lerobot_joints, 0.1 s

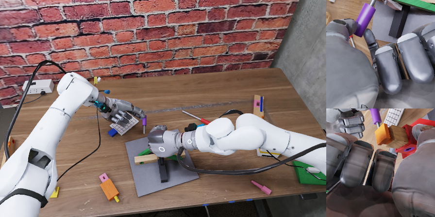R joints -11 -55 -58 -129 -97 39 10, 495 9 174, 86 2 -52, 1 -100 -1, 25, tips -56 -148 230, -55 -183 230, -26 -147 133, -5 -150 127, 11 -158 120. L joints -3 31 50 -67 -16 59 -59, 587 58 183, -57 -78 -26, 26 13 -96, 13, tips -68 157 214, -68 179 215, -34 149 119, -14 153 120, 4 157 115. Camera 41 66 873, 64 -10 -76, -15 -99 0
{"right_j1.pos": -10.5, "right_j2.pos": -55.3, "right_j3.pos": -58.4, "right_j4.pos": -129.5, "right_j5.pos": -97.3, "right_j6.pos": 39.3, "right_j7.pos": 9.6, "right_grip.pos": 27, "right_thumb_x.pos": -56.3, "right_thumb_y.pos": -148.4, "right_thumb_z.pos": 229.6, "right_index_x.pos": -54.5, "right_index_y.pos": -182.5, "right_index_z.pos": 230.4, "right_middle_x.pos": -26.2, "right_middle_y.pos": -147.2, "right_middle_z.pos": 132.5, "right_ring_x.pos": -5.1, "right_ring_y.pos": -150.0, "right_ring_z.pos": 127.0, "right_little_x.pos": 11.4, "right_little_y.pos": -158.2, "right_little_z.pos": 120.4, "left_j1.pos": -3.3, "left_j2.pos": 30.7, "left_j3.pos": 50.2, "left_j4.pos": -66.9, "left_j5.pos": -16.2, "left_j6.pos": 59.3, "left_j7.pos": -58.7, "left_grip.pos": 14, "left_thumb_x.pos": -68.1, "left_thumb_y.pos": 157.0, "left_thumb_z.pos": 213.5, "left_index_x.pos": -68.4, "left_index_y.pos": 178.5, "left_index_z.pos": 214.6, "left_middle_x.pos": -33.8, "left_middle_y.pos": 149.3, "left_middle_z.pos": 119.4, "left_ring_x.pos": -14.3, "left_ring_y.pos": 153.1, "left_ring_z.pos": 119.5, "left_little_x.pos": 3.8, "left_little_y.pos": 157.1, "left_little_z.pos": 114.7}

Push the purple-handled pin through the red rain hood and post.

{"right_j1.pos": -10.5, "right_j2.pos": -55.3, "right_j3.pos": -58.4, "right_j4.pos": -129.5, "right_j5.pos": -97.3, "right_j6.pos": 39.3, "right_j7.pos": 9.6, "right_grip.pos": 0, "right_thumb_x.pos": -56.4, "right_thumb_y.pos": -148.1, "right_thumb_z.pos": 229.7, "right_index_x.pos": -54.5, "right_index_y.pos": -182.6, "right_index_z.pos": 230.4, "right_middle_x.pos": -26.2, "right_middle_y.pos": -147.2, "right_middle_z.pos": 132.4, "right_ring_x.pos": -5.1, "right_ring_y.pos": -149.9, "right_ring_z.pos": 127.1, "right_little_x.pos": 11.4, "right_little_y.pos": -158.2, "right_little_z.pos": 120.4, "left_j1.pos": -6.6, "left_j2.pos": 23.9, "left_j3.pos": 51.2, "left_j4.pos": -57.4, "left_j5.pos": -16.4, "left_j6.pos": 65.5, "left_j7.pos": -57.9, "left_grip.pos": 0, "left_thumb_x.pos": -68.1, "left_thumb_y.pos": 156.9, "left_thumb_z.pos": 213.6, "left_index_x.pos": -68.4, "left_index_y.pos": 178.5, "left_index_z.pos": 214.6, "left_middle_x.pos": -33.8, "left_middle_y.pos": 149.2, "left_middle_z.pos": 119.5, "left_ring_x.pos": -14.3, "left_ring_y.pos": 153.1, "left_ring_z.pos": 119.5, "left_little_x.pos": 3.8, "left_little_y.pos": 157.2, "left_little_z.pos": 114.6}
